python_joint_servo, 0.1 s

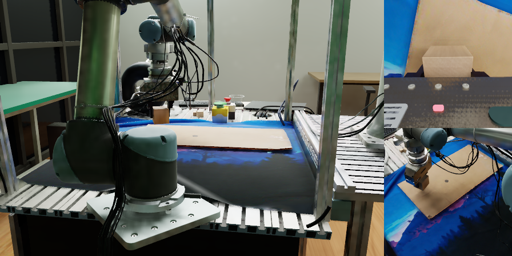R joints 3 -67 84 -107 -90 -18, 629 142 81, 0 0 -100, 36 -93 0, 59. Camera -706 -214 385, 95 16 -25, 17 -99 0
arm.servo_j([0.048, -1.173, 1.467, -1.874, -1.574, -0.315])
arm.gripper.move(0.059)

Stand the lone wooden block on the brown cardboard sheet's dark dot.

arm.servo_j([-0.037, -1.206, 1.527, -1.901, -1.573, -0.400])
arm.gripper.move(0.053)
